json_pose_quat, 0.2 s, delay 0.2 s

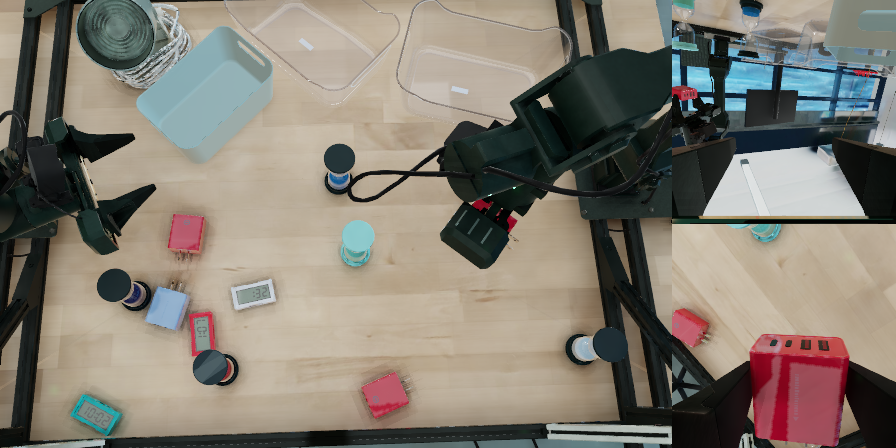R -114 -194 222, -13 16 -98, 76 -62 -21, 50. L -10 242 173, 40 -91 -6, 91 40 -11, 80. Camera -308 -4 909, 27 -2 -96, -4 -100 1
{"right": {"position": [-0.114, -0.194, 0.222], "rotation": [0.102, -0.899, -0.425, 0.026], "gripper": 0.050}, "left": {"position": [-0.010, 0.242, 0.173], "rotation": [0.551, 0.363, 0.632, -0.407], "gripper": 0.080}}

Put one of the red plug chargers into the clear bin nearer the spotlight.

{"right": {"position": [-0.088, -0.143, 0.217], "rotation": [0.119, -0.937, -0.328, 0.017], "gripper": 0.008}}
